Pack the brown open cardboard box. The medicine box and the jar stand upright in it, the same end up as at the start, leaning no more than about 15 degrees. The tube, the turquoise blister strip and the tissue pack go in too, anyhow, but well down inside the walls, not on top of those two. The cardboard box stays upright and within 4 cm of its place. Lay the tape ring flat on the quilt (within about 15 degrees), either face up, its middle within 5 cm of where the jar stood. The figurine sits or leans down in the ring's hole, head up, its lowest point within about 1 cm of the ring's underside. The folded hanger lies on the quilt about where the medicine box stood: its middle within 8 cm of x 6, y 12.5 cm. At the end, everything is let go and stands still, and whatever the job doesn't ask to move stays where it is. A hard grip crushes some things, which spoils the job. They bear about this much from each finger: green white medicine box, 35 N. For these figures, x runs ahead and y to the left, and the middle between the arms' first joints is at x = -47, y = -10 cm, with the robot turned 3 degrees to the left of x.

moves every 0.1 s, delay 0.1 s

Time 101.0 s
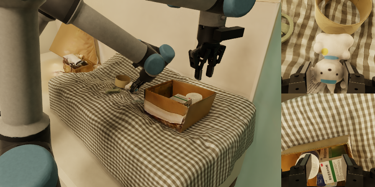C529 R554577418499600500414500450040 L495637507451579537559500580041

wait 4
L501491499
L502481497
L501466498500500498490
L501453499499500497490
L498449502491499487490
L496449505482498477490
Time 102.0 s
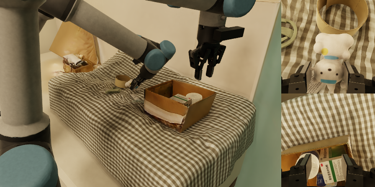C529 R554577418500600500414500450040 L495630506452580536559500580041

L492451510474498467490
L488453514469497460490
L485458518466497456490
L482461520465497454490
L480468522465497453490
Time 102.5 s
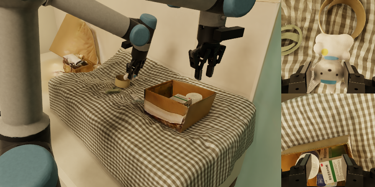C529 R554577418500600500414500450040 L493618509479597510557503582040

L479473523465497453490
L477479524465497452490
L476483525465496452490
L476486525467496454490
L476490524468496457490
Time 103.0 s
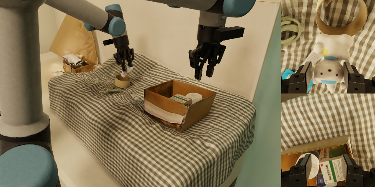C529 R554577418500600500414500450040 L486612516531590469556508582040

L479493521474497465490
L482495517479497472490
L487497512486498481490
L491498508492499488490
L495498505496499494490
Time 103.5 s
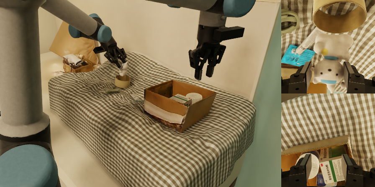C529 R554577418500600500414500450040 L481610521557567452557510582040

L497499503498500497490
L498499502
hold
hold
hold
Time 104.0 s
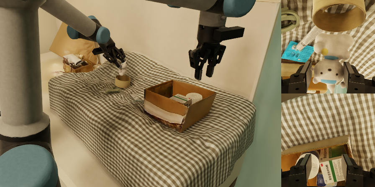C529 R554577418500600500414500450040 L480610521559564451557510581040

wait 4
L504508500
L508516500
L508527500
L506536499
L503538499
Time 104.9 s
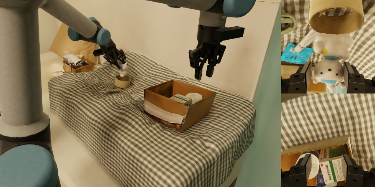C529 R554577418500600500414500450040 L482614522559564451557510581040

L500538498
L498533498
L497529498
L497521498
L498514498
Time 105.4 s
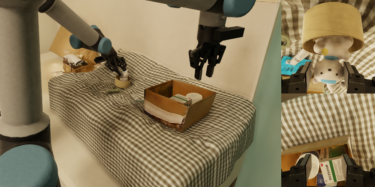C529 R554577418500600500414500450040 L482623522559564451557510581040

L498509498
L498505498
L499504499
L499503499
L499502499
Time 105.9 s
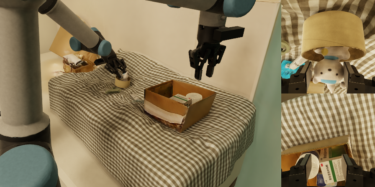C529 R554577418500600500414500450040 L481625522559564451557510581040

hold
hold
hold
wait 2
L501499502500500500514
L502498503500500500508
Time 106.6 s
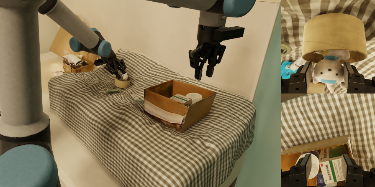C529 R554577418500600500414500450040 L481626521559564451557510581040

L497492506500500500508
L493485509500500500508
R494502508499501500500 L486474514500500500507
R488504516 L480464518
R475508532497503501500 L475455521505500504500
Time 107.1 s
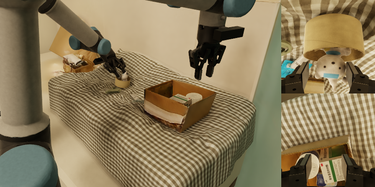C529 R554577419500600500413500450040 L479623523558564450557511581048

R463512547495505502500 L471449523509500508500
R452516561494506502500 L466442524518501517500
R444519571493508503500 L461436526525502524500
R439521577492508503500 L460435525528503528500
R436522580492509503500 L461436523530503529500
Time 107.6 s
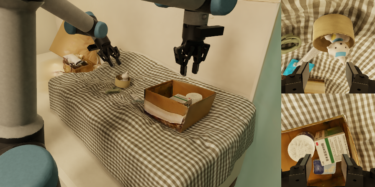C529 R543580433498600496411496455040 L470610530549576458557508582048

R435522581491509503500 L468445519525502525500
R434522582491509503500 L474454515521501520500
R435525581491509503500 L484467510514501514500
R435528581491509503500 L491477506509500508500
R438539578491509503500 L496485503505500504500
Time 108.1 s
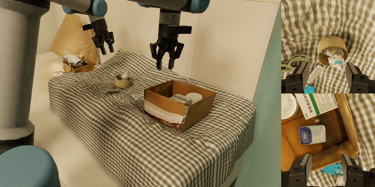C529 R523586460494599487407490465040 L460596535526594479557503582048

R441548575491509503500 L499490502503500502500
R448562568492509503500 L501492501
R453573563492508503500 L501493500
R460578555493508503500 L502494500
R465579548493507503500 L501496500
